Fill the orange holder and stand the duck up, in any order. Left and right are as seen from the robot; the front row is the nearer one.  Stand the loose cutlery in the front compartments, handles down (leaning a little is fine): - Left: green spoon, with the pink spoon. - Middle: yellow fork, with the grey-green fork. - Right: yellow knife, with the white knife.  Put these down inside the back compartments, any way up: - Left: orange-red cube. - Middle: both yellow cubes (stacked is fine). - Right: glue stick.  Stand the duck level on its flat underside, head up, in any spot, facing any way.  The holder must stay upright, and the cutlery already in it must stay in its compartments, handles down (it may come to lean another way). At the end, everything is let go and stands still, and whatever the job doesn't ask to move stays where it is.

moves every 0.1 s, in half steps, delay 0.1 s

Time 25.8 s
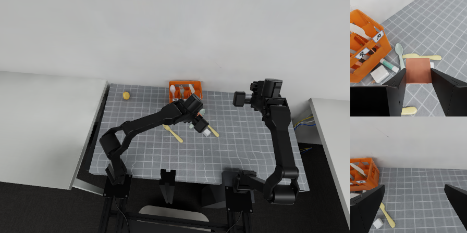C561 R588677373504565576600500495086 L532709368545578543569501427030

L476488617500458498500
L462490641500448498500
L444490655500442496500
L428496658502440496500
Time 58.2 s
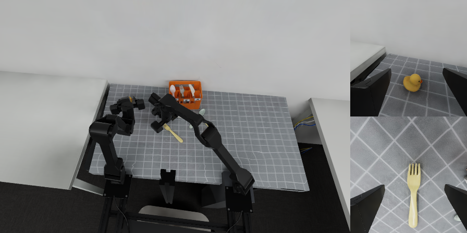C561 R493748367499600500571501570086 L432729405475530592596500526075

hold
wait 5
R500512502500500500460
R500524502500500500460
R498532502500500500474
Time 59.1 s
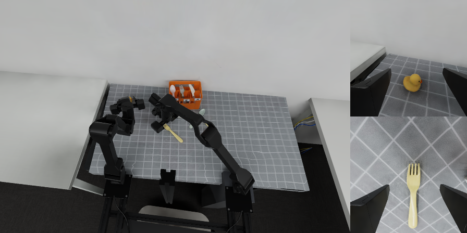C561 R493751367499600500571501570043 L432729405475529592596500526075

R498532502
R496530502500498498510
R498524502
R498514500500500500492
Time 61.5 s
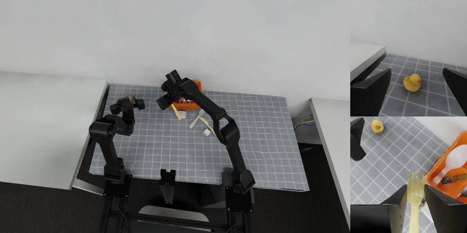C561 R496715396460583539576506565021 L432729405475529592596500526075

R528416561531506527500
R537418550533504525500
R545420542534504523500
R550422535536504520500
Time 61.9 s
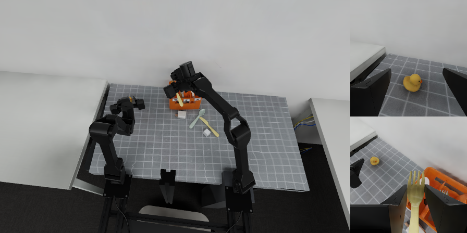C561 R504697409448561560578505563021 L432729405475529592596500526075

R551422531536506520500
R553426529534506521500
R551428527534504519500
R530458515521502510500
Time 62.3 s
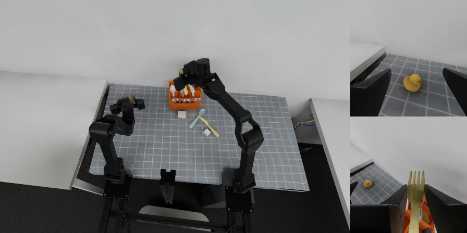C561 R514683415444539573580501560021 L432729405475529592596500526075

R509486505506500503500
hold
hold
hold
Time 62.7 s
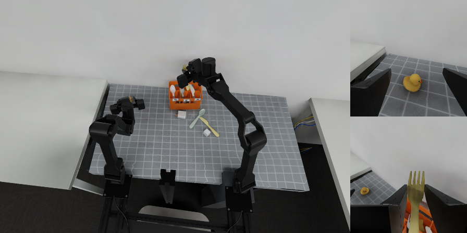C561 R514682415444538574579500561021 L432729405475529592596500526075

hold
R498512500
R498522500
R496532500
R496532500
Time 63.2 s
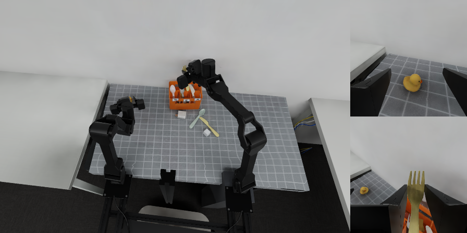C561 R514686415444537574579500561021 L432729405475529592596500526075

R496530498
R498530500
R498530500
R498530500
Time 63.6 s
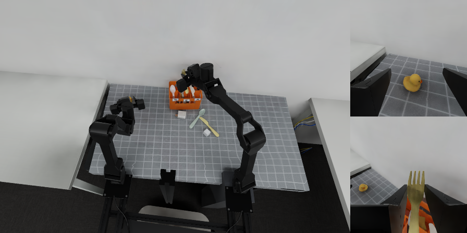C561 R513691415443537573579500561021 L432729405475529592596500526075

R500530500
R500532500
R500530502
R500530502
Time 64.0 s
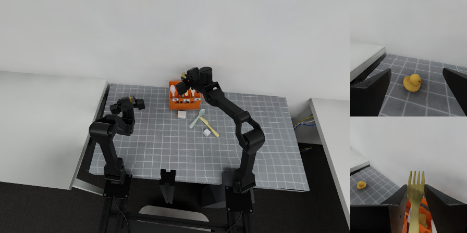C561 R513697415443537573579500561021 L432729405475529592596500526075

R500528502
R498530498
R500532498
R500530500
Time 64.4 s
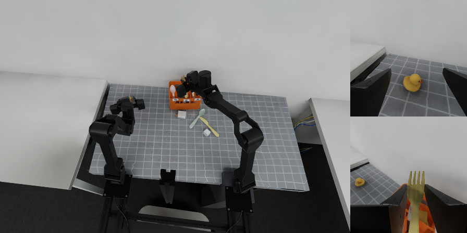C561 R513703415443537573579500561021 L432729405475529592596500526075

R500530500
R498532500
R500530502
R500528500
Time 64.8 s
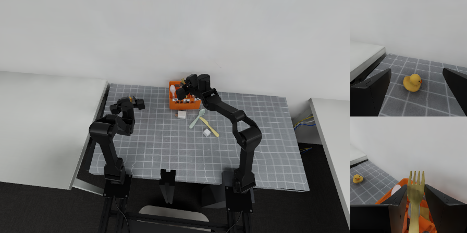C561 R513710415443537573579500561021 L432729405475529592596500526075

R502528500
R502532500
R500532500
R500532500
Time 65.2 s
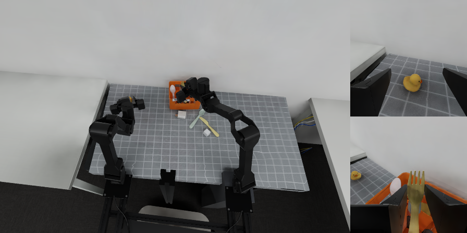C561 R513715415443537573579500561021 L432729405475529592596500526075

R500530500
R500530500
R500520500
R500510500
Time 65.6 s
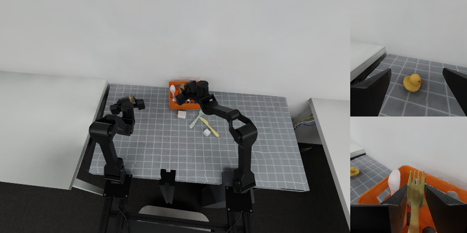C561 R513720415443538573579500561021 L432729405475529592596500526075

R500504500500500500520
R500502500500500500520
R500502500500500500513
hold
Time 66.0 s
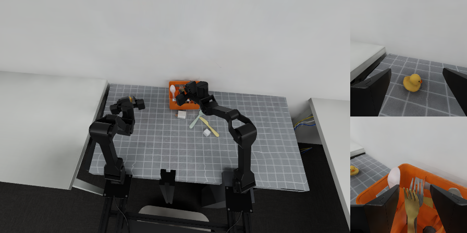C561 R513721415443537573579500561041 L432729405475529592596500526075

hold
hold
hold
R504466498
R506430497498502498500
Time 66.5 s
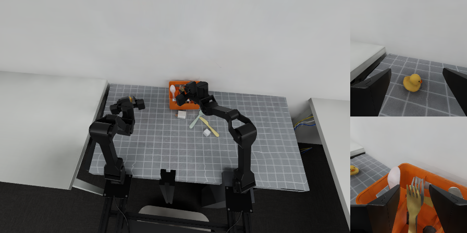C561 R514720415444538573579500561041 L432729405475529592596500526075

R521424492487504487500
R537440486476504478500
R546456477469504475500
R547458473471504475500
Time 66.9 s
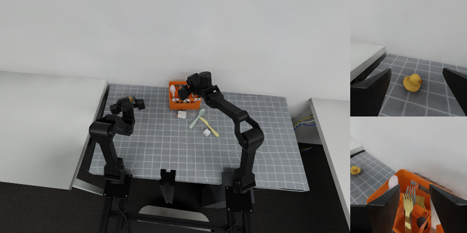C561 R520707412451554568581500559041 L432729405475529592596500526075

R547460467471504475500
R546460463471502475500
R528474477482502486500
R509490493495500494500
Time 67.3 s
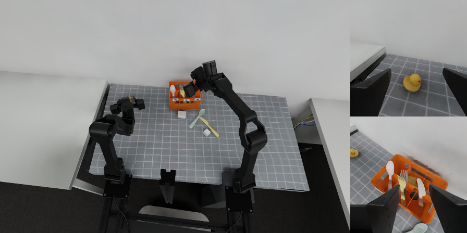C561 R528699406461572557582498558041 L432729405475529592596500526075

hold
hold
hold
hold
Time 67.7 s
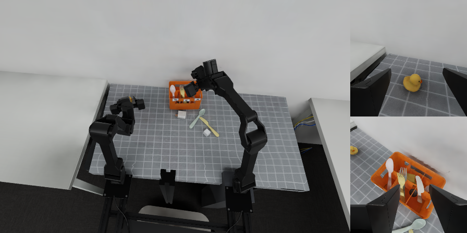C561 R528699406461572557581498558041 L432729405475529592596500526075

R517520492494504499500
R557568472477510490500
R603620441456516482500
R624640413444518480500
R615624402446518483500
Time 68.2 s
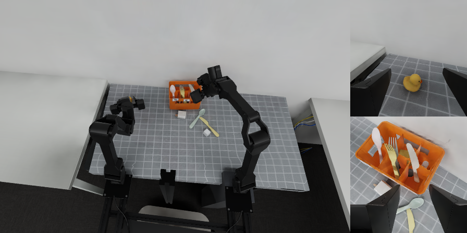C561 R545718395474588540587503550041 L432729405475529592596500526075

R575578426465512490500
R531530467485506495500
R505502493
R498496500
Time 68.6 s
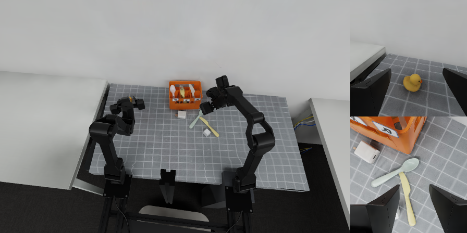C561 R555727385480594527590507544041 L432729405475530592596500526075

hold
hold
hold
hold
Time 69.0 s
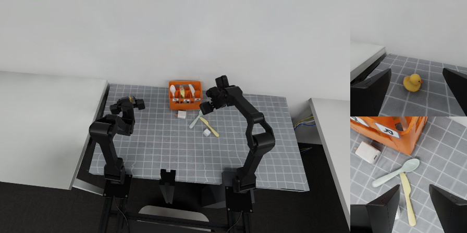C561 R554727385480594527589506544041 L432729405475530592596500526075

R492528501498492496500
R472594497495478488500
R455646489492468481500
R464632482492472481500
R483560490497486490500
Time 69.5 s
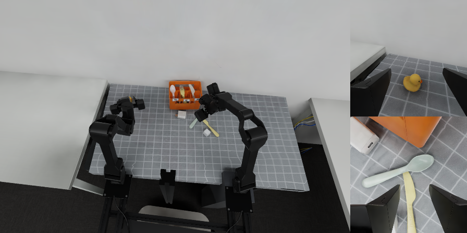C561 R548750382486597519580500560041 L432729405475530592596500526075

R498512498
hold
hold
hold
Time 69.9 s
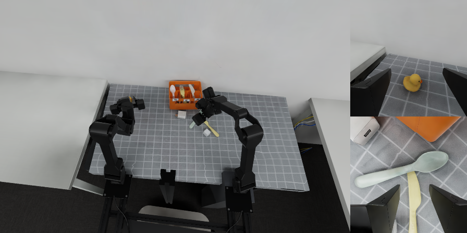C561 R548751382486597519580499560041 L432729405475529592596500526075

R500512500
R502524502
R500530502
R500532500
R500522500
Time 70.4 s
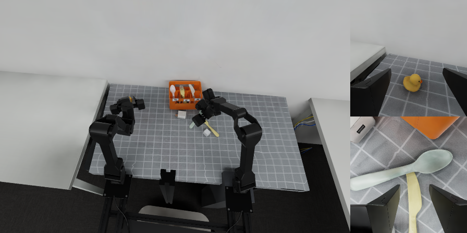C561 R548756383486597519580499560041 L432729405475529592596500526075

R500514500498500500493
R500506500500500500493
hold
hold
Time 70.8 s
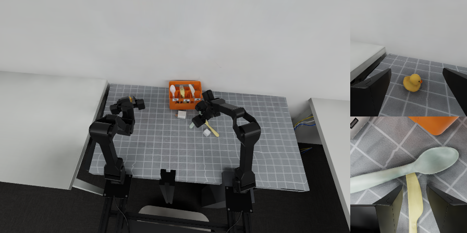C561 R548757383486597519580499560034 L432729405475529592596500526075

R500502498498500500475
R500502498498500500475
R500500500500500500489
R500500500500500500495
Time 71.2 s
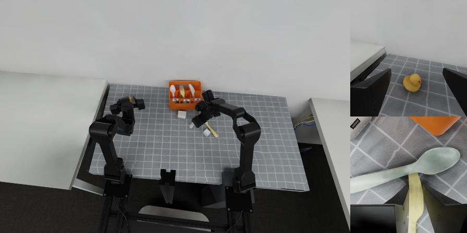C561 R548757382486597519580500560015 L432729405475529592596500526075

R500502500500500500495
R500502500500500500495
R507498491500500500505
R514496480
R514498482
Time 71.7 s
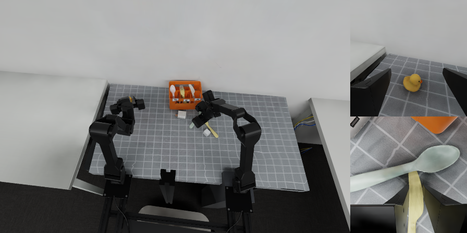C561 R549757381486597519580500560016 L432729405475529592596500526075

R507458491
R500418498
R495392509504500502500
R493388511504500504500
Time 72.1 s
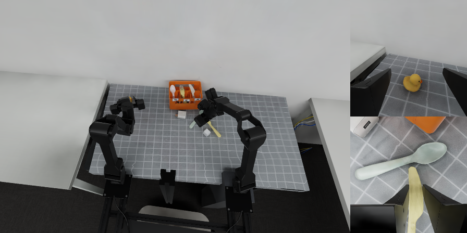C561 R550742381486597520580500560016 L432729405475529592596500526075

R483392532515502511500
R477398547526504515500
R472406557532506519500
R472408561532508521500
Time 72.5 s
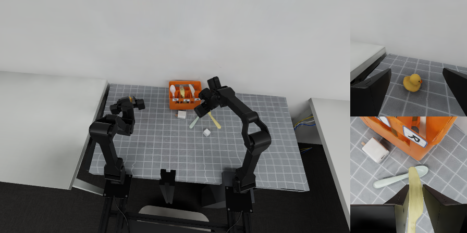C561 R546725389479592534582498558016 L432729405475529592596500526075

R472410561534508521500
R474414559534506521500
R479422550534504521500
R480430542533502523500
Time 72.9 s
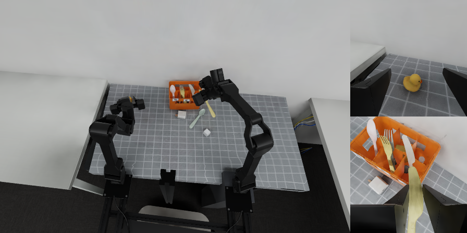C561 R540707402467575557585497553016 L432729405475529592596500526075

R483440534533502523500
R485440532533502523500
R485440532532502521500
R485440534532502521500
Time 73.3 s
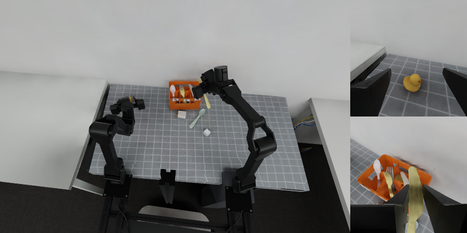C561 R537697409459558571586498551016 L432729405475529592596500526075

R487448526534502523500
R488456517534500523500
R493466507532498521500
R494472501532498521500
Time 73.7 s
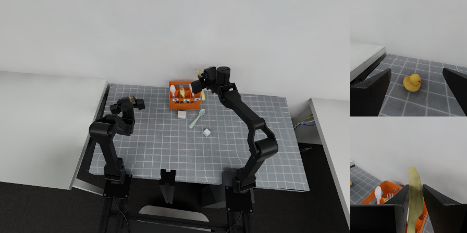C561 R534689413453533582586499550016 L432729405475529592596500526075

R496474496534496521500
R495474494534496521500
R497476494532496521500
R498478496530498519500
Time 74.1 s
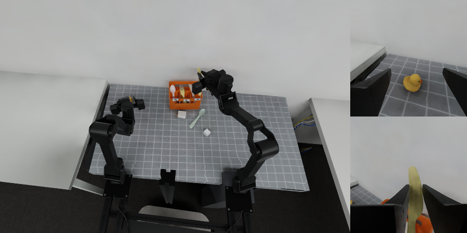C561 R533683413448506585586500552016 L432729405475529592596500526075

R498486498517498512500
R498496500504498504500
hold
hold
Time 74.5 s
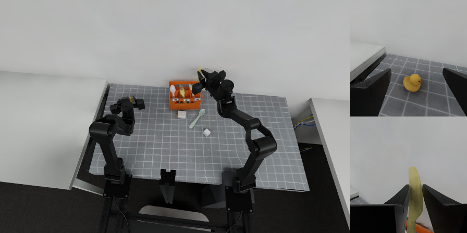C561 R533682413447497585585500553016 L432729405475529592596500526075

hold
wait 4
R500502500502514498500
R500504500504526496500
R502508500504534496500
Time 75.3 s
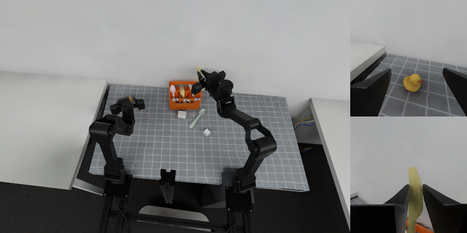C561 R533683413454497589589499546016 L432729405475529592596500526075

R502506498503536494500
R502510498501536494500
R502514500501536494500
R502524502502520496500
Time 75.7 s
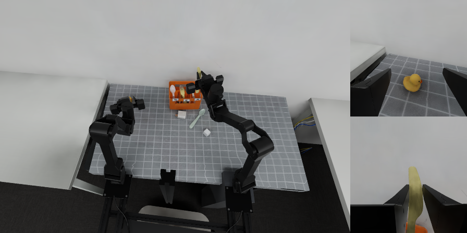C561 R533684413477497597597492523016 L432729405475529592596500526075

R500528502500508498500
R500530500
R500532500
R500532500
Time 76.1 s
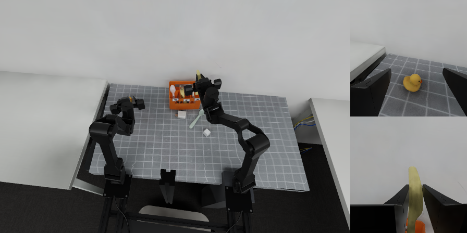C561 R532690413480497598598491520016 L432729405475529592596500526075

R500530500
R502530502
R502522502
R502520500
